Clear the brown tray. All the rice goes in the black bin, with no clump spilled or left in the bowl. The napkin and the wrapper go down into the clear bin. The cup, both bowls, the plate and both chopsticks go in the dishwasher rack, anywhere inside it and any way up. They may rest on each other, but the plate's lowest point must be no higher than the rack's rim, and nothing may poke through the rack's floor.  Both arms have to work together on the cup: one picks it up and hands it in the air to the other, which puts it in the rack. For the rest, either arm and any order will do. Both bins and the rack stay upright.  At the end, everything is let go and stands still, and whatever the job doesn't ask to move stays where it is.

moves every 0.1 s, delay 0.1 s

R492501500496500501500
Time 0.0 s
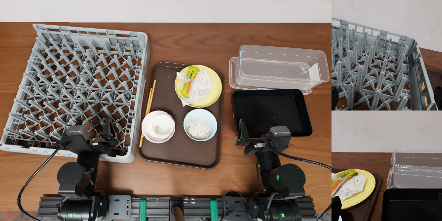C571 R568658298493510599600500507092 L447657297501513599598478502091

R485501500492499501500
R471500500483499502500
R465489501480502503500
R459480503478505504500
R460480505476508506500
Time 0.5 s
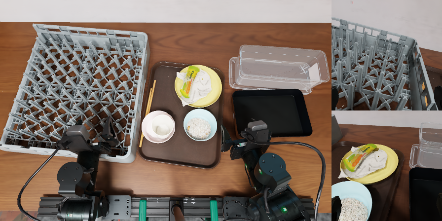C571 R553664296482536591598501519092 L447657297501513599598478502091

R457480507475510508500
R451479508476509510500
R444480508475507512500
R440482507474505512500
R434484505473503514500
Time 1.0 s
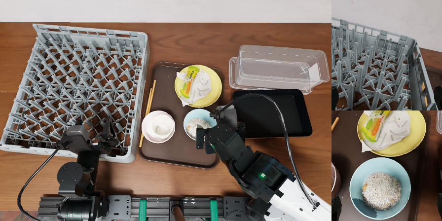C571 R535665295488574567599505513092 L447657297501513599598478502091

R429485503472501515500
R430487501472500514500
R432489500472499513500
R443490499478498512500
R454490498483498511500
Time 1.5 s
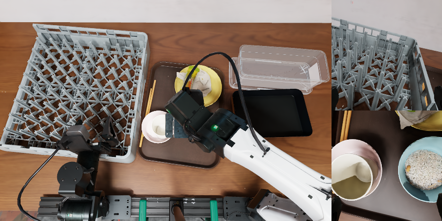C571 R512665297484593532599515505092 L447657297501513599598478502091

R470489497490499509500
R479489499496499507500
R486489500499499505500
R488490501500499504500
R489490502500499504500
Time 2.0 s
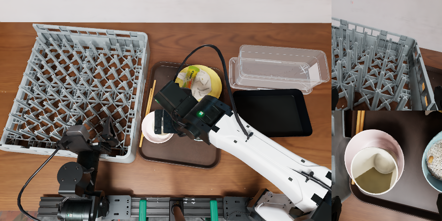C571 R506664296479595521598521503092 L447657297501513599598478502091

R489491502501499503500
R490490503501499503500
R490490503501499503500
R490490503501499503500
R490491503501499503500
R490491503501499503500
R490491503501499503500
R490491503501499503500
R490491503501499503500
R492492502
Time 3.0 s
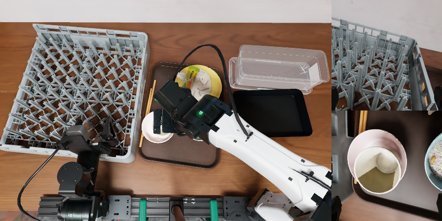C571 R505664296477595521597523503092 L447657297501513599598478502091

R495495501
R498498500
hold
hold
R504506500499500498463
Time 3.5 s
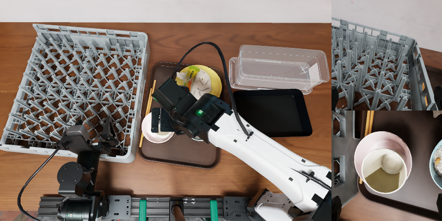C571 R503662296475594522597524504092 L447657297501513599598478502091

R509512501497500496463
R510526502494500493468
R510538503492500490485
R508542504491499489493
R507540504491499490500
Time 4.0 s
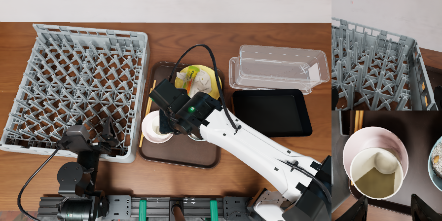C571 R504670296482597515598518503041 L447657297501513599598478502091

R505532505493499492500
R503526506495499494500
R501520507496499495500
R501518507497500496500
R502511507
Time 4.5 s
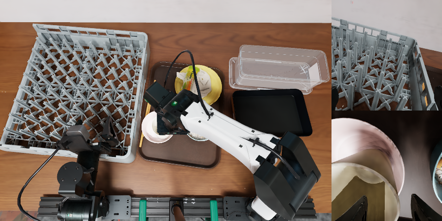C571 R504683297492600505600508502041 L447657297501513599598478502091

R503505505
R503500505500500500460
R503499505500500500460
R503499505500500500485
R503500505501500500494
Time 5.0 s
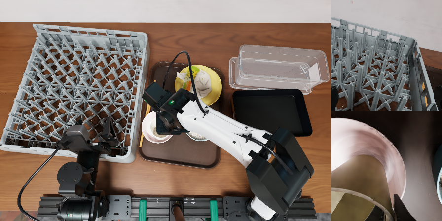C571 R504685297494600504600506502008 L447657297501513599598478502091

R503500505501500500494
R504500505500500499494
R504500504
R503500505
R503500505
R503500505
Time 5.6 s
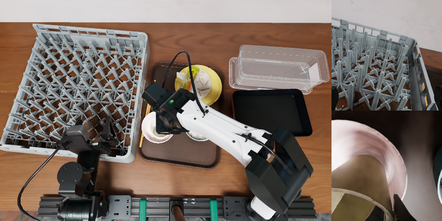C571 R504685297493600504600507502008 L447657297501513599598478502091

R503490505503500502494 L504498504497503495500
R503480505506500504494 L508495508495507490500
R503456505511500510494 L516489515491513482500
R503434505515500515494 L524476518492517476500
R504433507515504523494 L531470521491521471500
R506447510511508529494 L534471521491523469500
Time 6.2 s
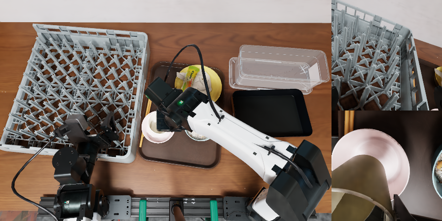C571 R502671299481597515598518503008 L450658302512526596593462498091

R507472512504511533494 L534470521490523468500
R506488510497512535494 L535469520490524468500
R504494508494511538494 L534467520491524468500
R502494506492509541494 L533467520490523468500
R501491505492505542494 L532468519489523468500
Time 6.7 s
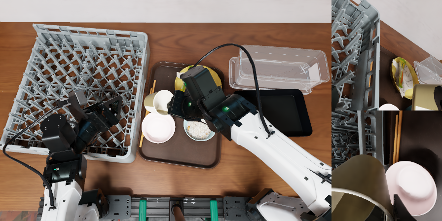C571 R502659309442575533577563493007 L460653312546531583569428489091

R500489504492501543494 L531468519489523468500
R499489504493496543494 L530467518489523468500
R500490504493491543494 L529469517487523468500
R500497506492483538494 L529471515485523468500
R501504507491477534494 L530472514484524468500
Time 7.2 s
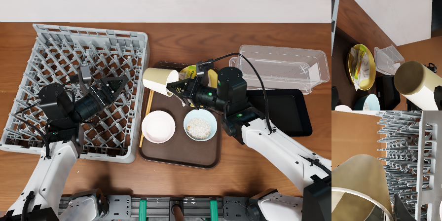C571 R501648321410523538526597502007 L470646322575518564533406488091

R501506502491477525494 L527477510483522472500
R502508498489478517494 L522484506481519477500
R501500497491485509494 L514490501484513485500
R502496498493491504494 L508492500489508491500
R503496497496496501494 L505491500494505496500
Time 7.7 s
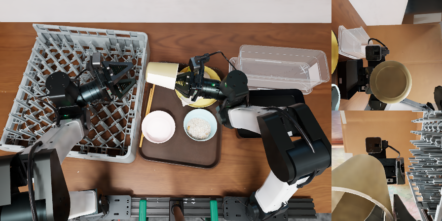C571 R501649325401495516495600500007 L477641327589501546502400498091

R504496500 L504492501498503498500
R505497501 L504492501
R505497502 L503492501502503500500
R505497503 L503492501503503500500
R505497503 L503492502503502500500
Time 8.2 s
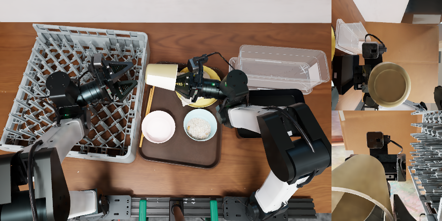C571 R500649324401495513494600496007 L478641326590501544499400504091

R505497503 L503492502503502500500
R505496503 L503493502502502500500
R505497503 L503493502502502501500
R505497503 L503493502503502501500
R505497503 L503491502504502501500
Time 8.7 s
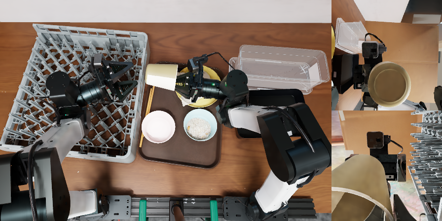C571 R500649324401495513494600496007 L478641326590501544499400505091

R505497503 L503490502505502501500
R505497503 L503490502505502501500
R504497503 L503490502505502501500
R502498502 L503490502505502501500
R501498501 L503490502505502501500
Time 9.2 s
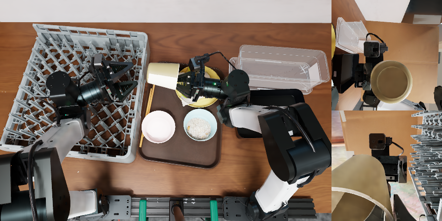C571 R501648324401495514494600497007 L478641326590502544499400506091

R501498500 L502492502504502501500
R500498500 L501495501503501501500
R500498500 L501498500
R501498500
R501498500
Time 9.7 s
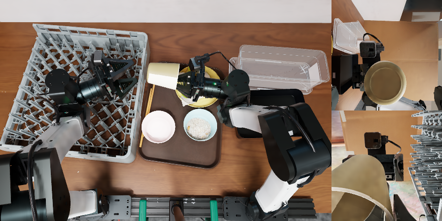C571 R501648324401495514494600497007 L478639327590501543500400502091

R500498500
R500498500
R501498500 L507501502500505500500
R501498500 L513502503500509500500
R500498500 L521504503500510500500
R500498501 L525505501499510500500
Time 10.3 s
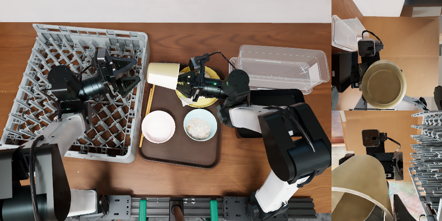C571 R501648324401495514494600497007 L481639328592501538500400501091

R501498500 L526503499500506500500
R501498500 L524502499
R500498500 L521502500
R500498500 L518502502
R501498500 L510503504499497500500
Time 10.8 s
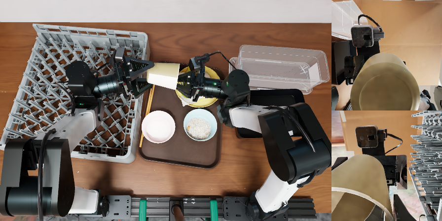C571 R501648324401494514494600497007 L493639326596501528500400501091

R501498501 L503503505499496500500
L498502505499496500460
R500498500 L498503504499497500460
L498503504499497500478
L498502503500497500486
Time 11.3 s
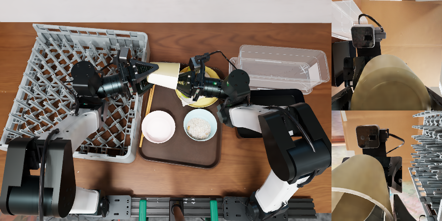C571 R501648324401494514494600498007 L495640326596501529500400501063

L498502503500497500486
L498502503500497500486
L498502503
L498502503
L498502503
L499502503
R500500500500500500528 L499502503
R500500500500500500528 L498502503
R500500500500500500519 L499502502
L500503499
